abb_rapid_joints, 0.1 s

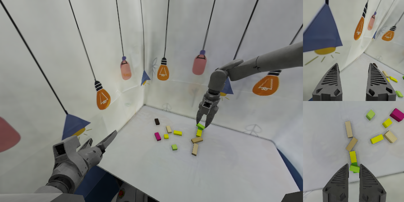R joints 46 -46 -145 -82 9 25 56, 384 -317 73, 0 0 -100, 65 76 0, 44. L joints 141 -17 -9 -167 -16 32 -12, 213 256 171, 93 -1 -38, 11 -95 30, 119. Base. Camera -117 24 588, 84 0 -55, -1 -100 -1
T_ROB_R: MoveAbsJ [45.8,-46.4,-144.9,-81.9,9.4,25.4,55.6], vmax, fine, tool0;
T_ROB_R: g_MoveTo 43.5;
T_ROB_L: MoveAbsJ [140.7,-17.2,-9.3,-167.1,-16.0,31.6,-11.6], vmax, fine, tool0;
T_ROB_L: g_MoveTo 119.2;
Set_base [0.0,0.0,0.0];

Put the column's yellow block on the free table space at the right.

T_ROB_R: MoveAbsJ [47.2,-47.1,-145.6,-85.5,6.3,26.4,54.3], vmax, fine, tool0;
T_ROB_R: g_MoveTo 45.5;
Set_base [-0.1,-0.1,0.0];
